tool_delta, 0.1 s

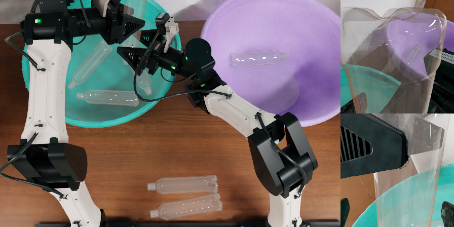R -109 598 434, -91 -11 39, 31 45 84, 91. L -94 547 467, 79 42 44, 55 -17 -82, 49. Camera 900, -2 93 37, 100 2 0

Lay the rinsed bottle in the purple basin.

R496509507497500499500 L500500500500500500458
